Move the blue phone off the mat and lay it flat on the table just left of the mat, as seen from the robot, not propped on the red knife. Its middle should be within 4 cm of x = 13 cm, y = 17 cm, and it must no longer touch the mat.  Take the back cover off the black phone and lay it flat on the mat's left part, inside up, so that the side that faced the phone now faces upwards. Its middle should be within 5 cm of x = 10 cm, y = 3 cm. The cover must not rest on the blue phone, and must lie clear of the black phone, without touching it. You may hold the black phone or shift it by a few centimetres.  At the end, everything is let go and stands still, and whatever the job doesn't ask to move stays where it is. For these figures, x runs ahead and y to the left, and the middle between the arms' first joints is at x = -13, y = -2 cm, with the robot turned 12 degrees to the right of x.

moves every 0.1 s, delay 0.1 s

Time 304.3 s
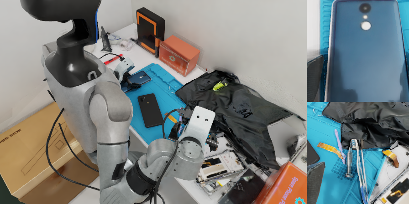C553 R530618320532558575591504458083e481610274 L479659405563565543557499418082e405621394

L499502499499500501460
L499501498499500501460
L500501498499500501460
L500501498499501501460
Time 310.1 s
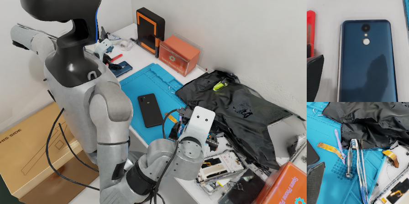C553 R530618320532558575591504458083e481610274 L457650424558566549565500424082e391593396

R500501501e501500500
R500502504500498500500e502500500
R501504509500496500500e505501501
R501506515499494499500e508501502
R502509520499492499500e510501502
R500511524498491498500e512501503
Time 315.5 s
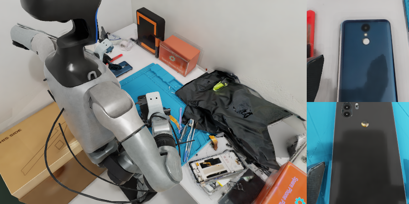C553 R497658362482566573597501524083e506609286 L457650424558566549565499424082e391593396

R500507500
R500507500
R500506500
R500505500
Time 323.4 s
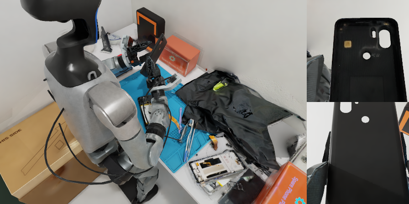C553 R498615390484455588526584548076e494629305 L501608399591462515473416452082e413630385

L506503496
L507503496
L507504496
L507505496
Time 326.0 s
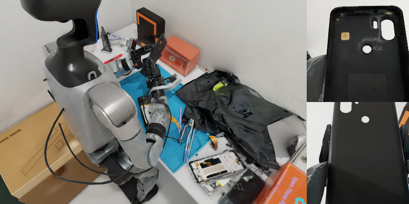C553 R498615390484455588526584547076e494629305 L505609396592463515474416452076e416632383

R500500500500500500507
R500500500500500500505
hold
hold
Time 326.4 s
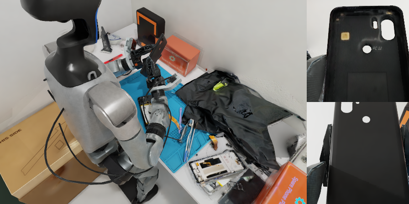C553 R498615390484455588526584548081e494629305 L505609396592463515474416452076e416632383

hold
R505501497
R509502494
R508502494
R514495491
R519486488
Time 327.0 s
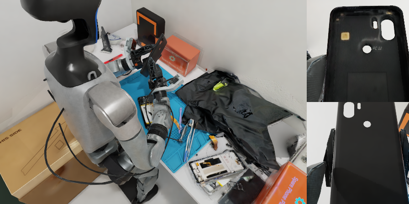C553 R500615389484455588526584548081e496628304 L505609396592463515474416452076e416632383

R523480484
R522477485
R515485490e503497495
R508492496e498501500
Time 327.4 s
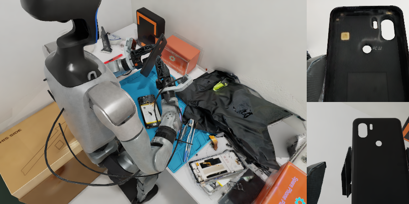C553 R506609384484455588526584548081e499625300 L505609396592463515474416452076e416632383

R504498499
R502503499
R502503499
R502503499
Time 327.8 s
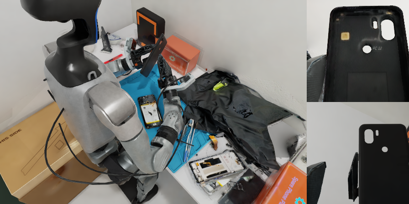C553 R508607383484454587526584548081e499625300 L505609396592463515474416452076e416632383

R502502500
R501502500
hold
hold
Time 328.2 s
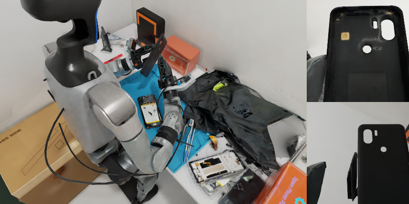C553 R508608383484455588526584548081e499625300 L505609396592463515474416452076e416632383

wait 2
L497507502502499505500
L495513503505499510500
L492519505508498515500
L490520506509497517500
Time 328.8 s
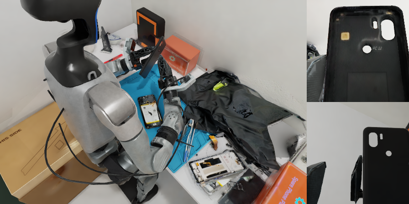C553 R508608383484455588526584548081e499625300 L504612397594470515481416449076e413631384

L489521506510497519500
L489521506510497519500
L489520505511497519500
L489520505510497519500
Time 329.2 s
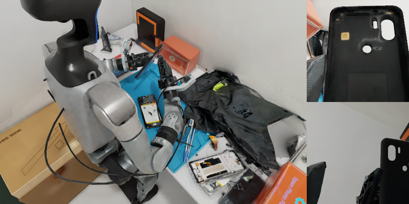C553 R508608383484455588526584548081e499625300 L500621398598490516502420439076e408627387

L489520505511497520500
L489520505511497520500
L489520505511496520500
L489520504510496520500
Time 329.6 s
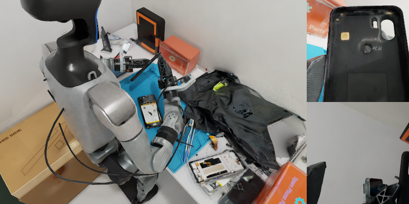C553 R508608383484455588526584548081e499625300 L496628400597512519522431431076e404623390

L488520504510496520500
L488521502511497520500
L489519502511497520500
L489519502511498520500
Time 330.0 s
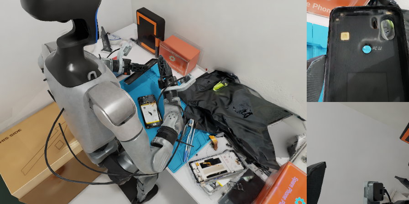C553 R508608383484455588526584548081e499625300 L492635401591532526540447425076e403620392

L488520502511498521500
L487522502511497521500
L488522501510497521500
L487523500510497521500
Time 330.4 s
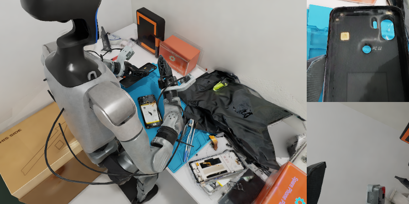C553 R508608383484455588526584548081e499625300 L489642401580549534553468421076e406620395

L487525499510497521500
L486527497510497522500
L488529498508498518500
L489530499507498515500
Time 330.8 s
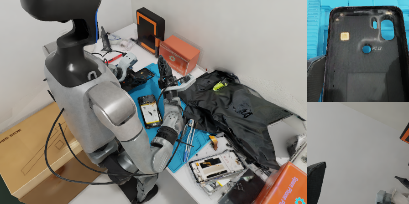C553 R508608383484455588526584548081e499625300 L486650400567562542560490421076e411623396

L492526501505498509500
L496520501503499504500
L497514503
L499510502
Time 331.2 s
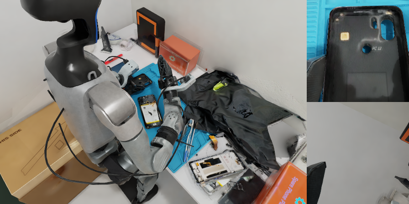C553 R508608383484455588526584548081e499625300 L483658400560566546561500421076e412625394

L499507502
L499505502
L499503501500499501514
L499502501500499501508
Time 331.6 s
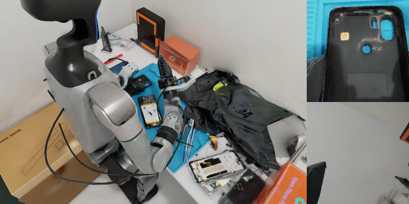C553 R508608383484455588526584548081e499625300 L483660400560566546561500421076e412625393

L499502501500499501506
L498502502
L498502503
L498502502
L498493502
L498484502
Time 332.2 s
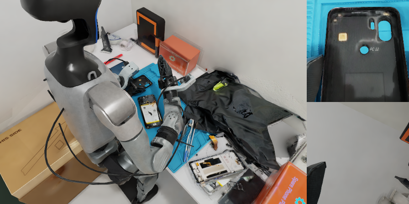C553 R508608383484455588526584548081e499625300 L484660399560566546561499421081e412625393

L497469506
L499459508
L500469505
L501484500498502498500
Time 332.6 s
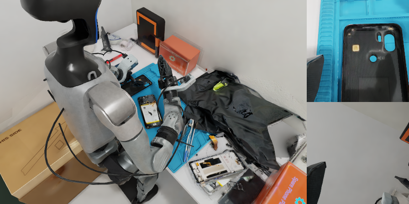C553 R508608383484455588526584548081e499625300 L482651403558566548563502422082e413623397

L501495498
L501496500
L502497499
L501497499
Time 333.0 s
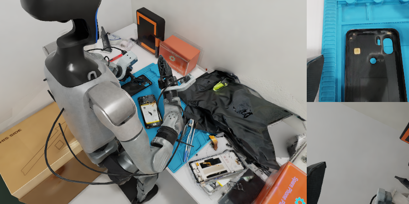C553 R508608383484455588526584548081e499625300 L482649403558566547562501422082e413622399

L501498499
hold
hold
hold
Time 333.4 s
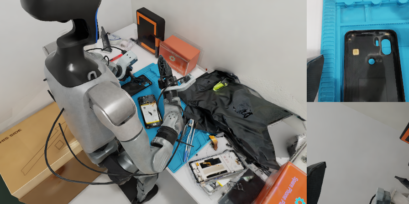C553 R508608383484455588526584548081e499625300 L482648403559566546561500421082e413621399

hold
hold
hold
hold
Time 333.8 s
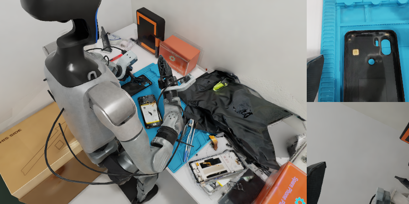C553 R508608383484455588526584548081e499625300 L482648403559566546562500421082e413621399

hold
hold
hold
hold
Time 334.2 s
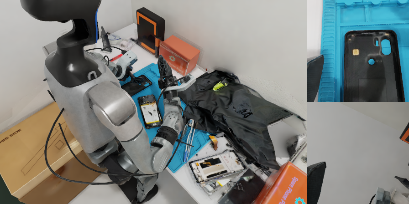C553 R508608383484455588526584548081e499625300 L482648403559566546562500421082e413621399

hold
hold
hold
hold
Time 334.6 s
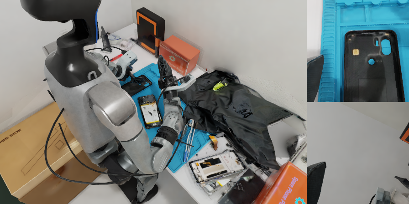C553 R508608383484455588526584548081e499625300 L482648403559566546562500421082e413621399

done
